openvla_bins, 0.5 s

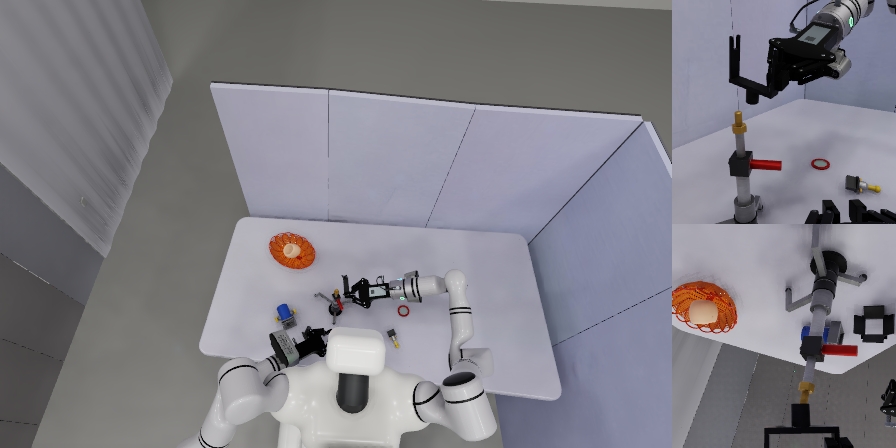R 35 218 1232, -93 17 34, 7 96 -28, 4. L -15 348 1264, 78 -27 57, 54 73 -41, 17. Camera 1399, 2 -50 -86

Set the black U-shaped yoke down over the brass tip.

118 122 120 102 117 140 0 128 128 128 128 128 128 70
